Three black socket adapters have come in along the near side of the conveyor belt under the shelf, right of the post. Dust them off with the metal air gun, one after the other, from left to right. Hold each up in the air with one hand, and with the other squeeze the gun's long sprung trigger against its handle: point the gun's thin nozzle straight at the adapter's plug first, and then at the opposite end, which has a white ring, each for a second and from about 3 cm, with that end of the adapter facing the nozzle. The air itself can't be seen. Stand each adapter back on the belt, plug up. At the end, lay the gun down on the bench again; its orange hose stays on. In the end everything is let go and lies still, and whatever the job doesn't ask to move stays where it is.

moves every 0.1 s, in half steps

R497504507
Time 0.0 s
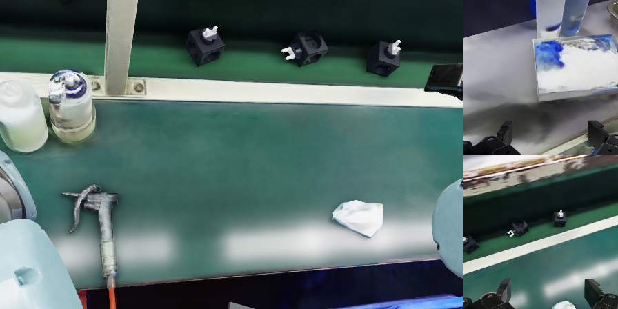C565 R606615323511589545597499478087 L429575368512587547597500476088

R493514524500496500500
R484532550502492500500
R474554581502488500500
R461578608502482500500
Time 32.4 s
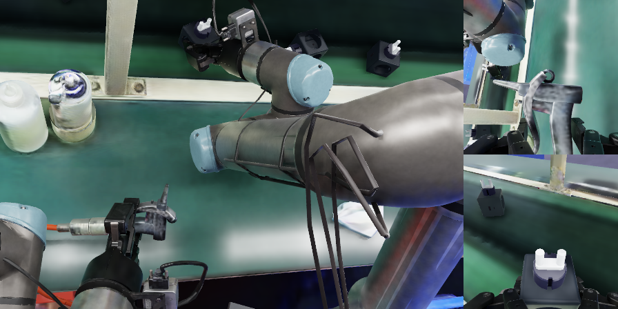C565 R533701387453565559580502561059 L506681290519561577518575436055

R529532521510506498490
R517518513506504499490
R509510506
R505506503
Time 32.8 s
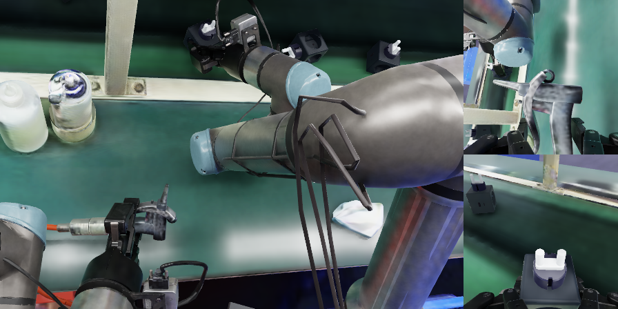C565 R536704389455564562581500559059 L506681290519561577518575436055

R502504502
hold
hold
hold
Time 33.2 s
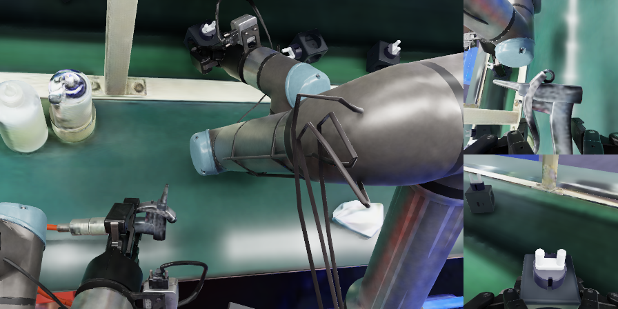C565 R536704389455564563581499559059 L506681290519561577518575436055

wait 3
R500502500
R500506500
R500510500
R500514500
R500514500
R500514502
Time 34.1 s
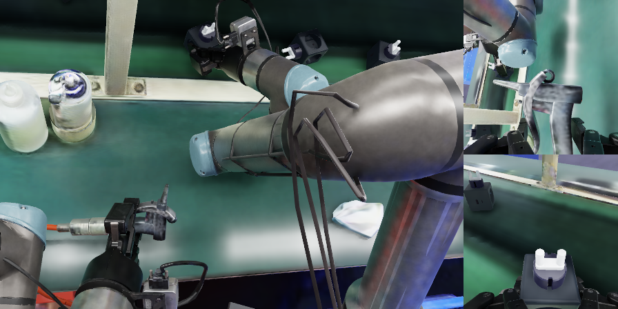C565 R536706389455564563581499559059 L506681290519561577518575436055

R500510502500498500529
R500506502500498500529
R500502500500498500529
R498500500500500500529
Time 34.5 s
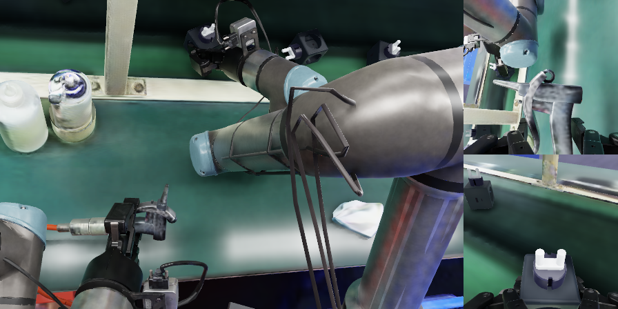C565 R536707389455564562581499559067 L506681290519561577518575436055

R498500500500500500528
R498500500500500500513
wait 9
R511484485
R523466471
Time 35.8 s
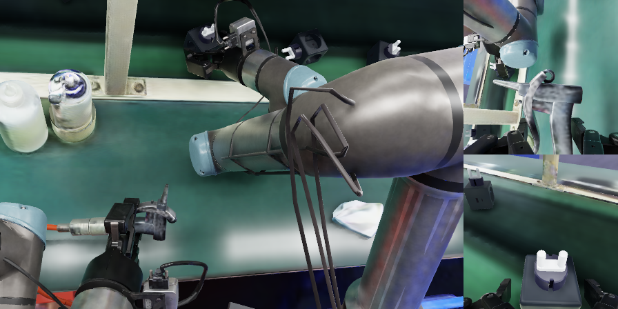C565 R536707389455564562581499559087 L506681290519561577518575436055

R538438447
R553414428
R554410424
R554412426
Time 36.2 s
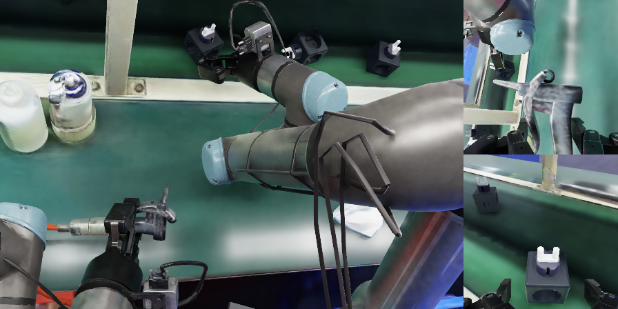C565 R541698382455564562581499559087 L506681290519561577518575436055

R540434445
R527456462
R516474478
R508486488
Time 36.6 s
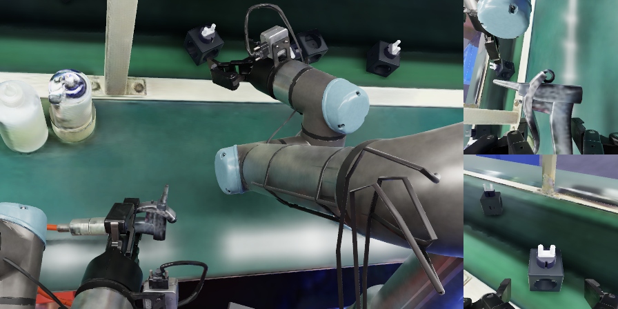C565 R545692376455564562581499559087 L506681290519561577518575436055

R503492495
R502496498
hold
hold
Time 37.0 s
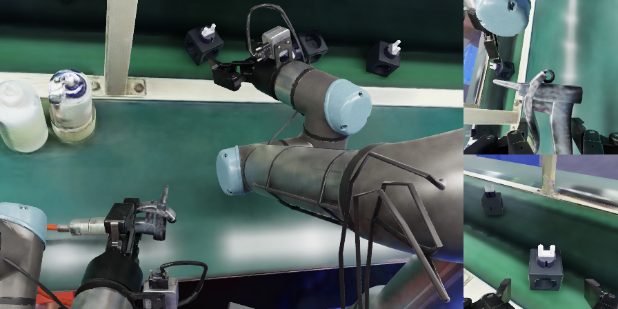C565 R545691376455564562581499559087 L506681290519561577518575436055

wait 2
R502500502498502500500
R511502506494510501500
R525502513489524504500
R543500520483538508500
R558498525478552511500
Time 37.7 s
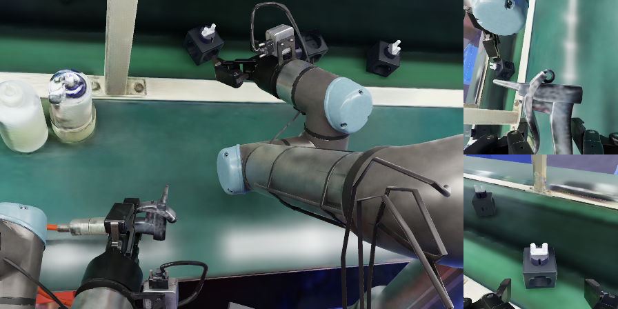C565 R548692377459566563585503552087 L506681290519561577518575436055

R573496528476566513500
R588494529475576515500
R597490527475584517500
R605486524477588517500
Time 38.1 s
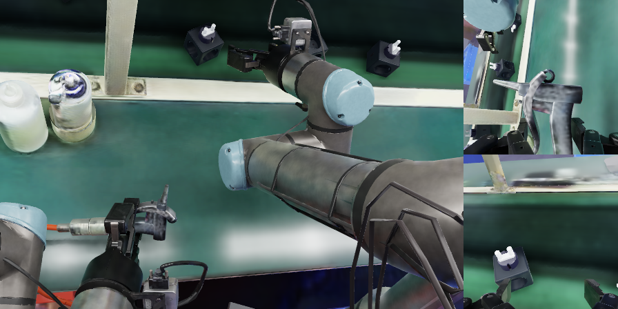C565 R558691380474571566596513524087 L506681290519561577518575436055

R608480519479590519500
R607476513483588518500
R600474508489582515500
R589474504493574514500
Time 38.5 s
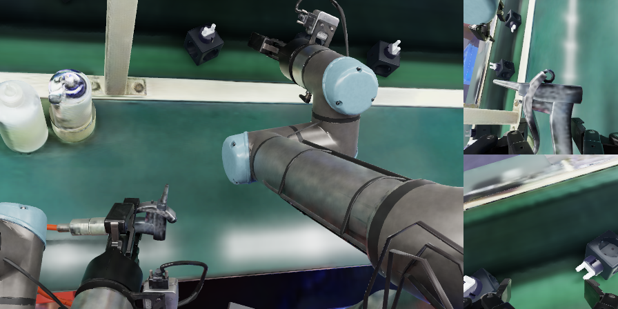C565 R571689382494575566597520486087 L506681290519561577518575436055

R574476503496562511500
R553480501497546507500
R535486501499530504500
R518490500500516502500
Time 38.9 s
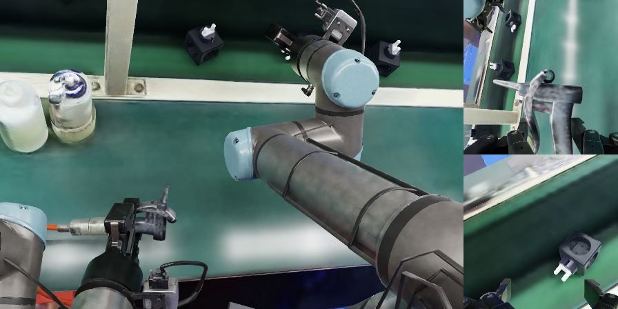C565 R578687382505576565591523466087 L506681290519561577518575436055

R510494500500508502500
R504496501
hold
R503502504500504500500
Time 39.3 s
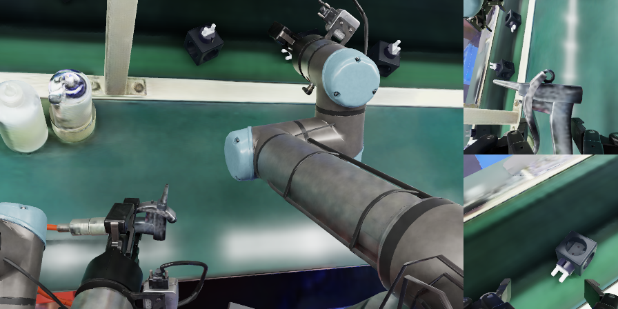C565 R579686382506576565590524464087 L506681290519561577518575436055

R506512507496510499500
R510528510489522498500
R515544515483536495500
R520558518480548492500
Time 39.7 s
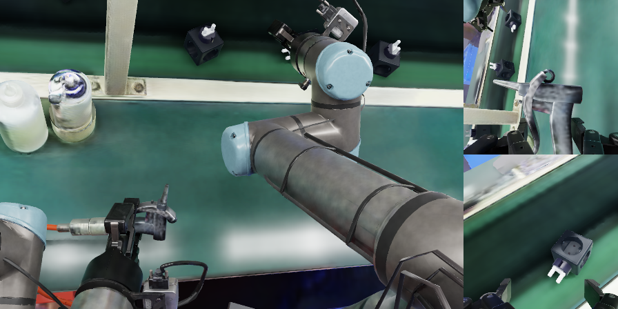C565 R581689383512578561587522455087 L506681290519561577518575436055

R527562521479560486500
R529562523480566480500
R529554523485572475500
R527542523489572467500
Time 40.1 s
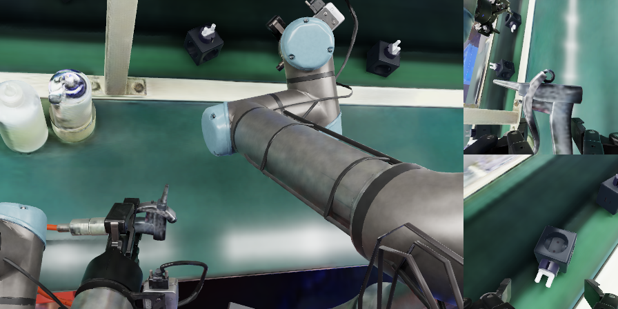C565 R584696386533581548572511432087 L506681290519561577518575436055

R523528524497568464500
R517512525504560460500
R511500526508552460500
R506492527512542461500
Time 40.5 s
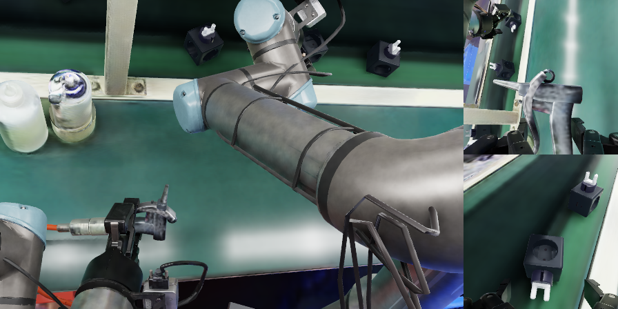C565 R587698389556574536553502415087 L506681290519561577518575436055

R499488525512532467500
R496488521511522473500
R497492513507512482500
R496496509504506489500
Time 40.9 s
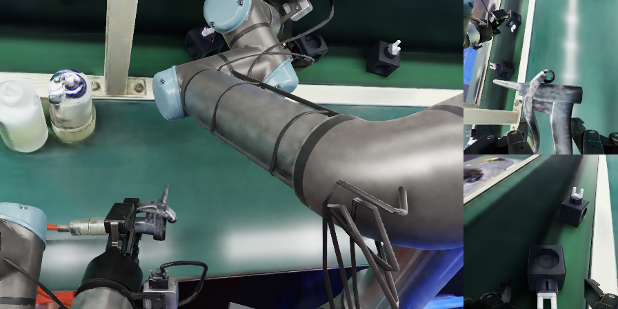C565 R587696391568566533543500410087 L506681290519561577518575436055

R497500505503502495500
hold
hold
hold
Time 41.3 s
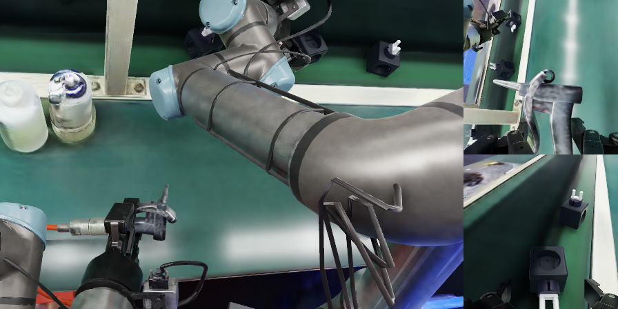C565 R587696392569564533542501409087 L506681290519561577518575436055

hold
hold
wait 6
R516512507
R550544525
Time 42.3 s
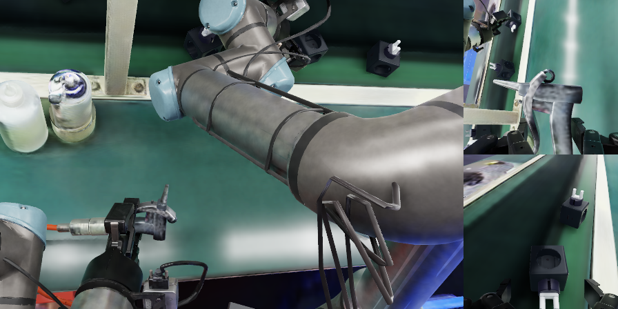C565 R587697392569564533543500410087 L506681290519561577518575436055

R585574538500498500500
R596582540
R578566531
R553544520
